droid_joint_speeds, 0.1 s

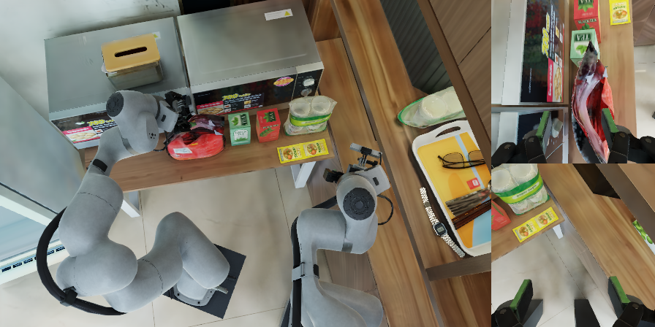R joints 6 -61 8 -159 1 128 12, 355 -144 405, 50 0 -87, 3 -100 2, 86. L joints -25 -45 60 -147 9 136 86, 418 412 304, 46 -34 -82, -79 -57 -21, 60. Camera -111 11 1589, 32 12 -94, 35 -94 0

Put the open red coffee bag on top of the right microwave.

[0.00, 0.00, 0.00, 0.00, 0.00, 0.00, 0.00, 0.00, -0.16, 0.10, 0.20, -0.08, 0.01, 0.23, 0.06, 0.30]
